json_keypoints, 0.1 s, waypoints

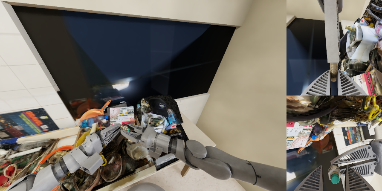R 359 123 311, 43 90 -8, -87 43 22, 47. L 373 167 311, 79 -60 -9, -12 0 -99, 13. Base. Camera 51 24 711, 86 0 -50, 0 -100 0
{"right": {"points": [307.6, 14.7, 321.4, 387.8, 108.4, 304.0, 329.7, 137.2, 318.5]}, "left": {"points": [277.7, 239.1, 322.0, 371.0, 166.7, 294.8, 374.8, 166.8, 327.7]}, "base": [0.0, 0.0, 0.000]}

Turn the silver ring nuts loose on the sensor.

{"right": {"points": [307.2, 14.5, 321.8, 382.3, 109.5, 291.8, 333.0, 136.2, 331.9]}, "left": {"points": [278.1, 239.7, 322.0, 372.1, 167.3, 301.2, 374.4, 167.3, 321.1]}, "base": [0.0, 0.0, 0.001]}
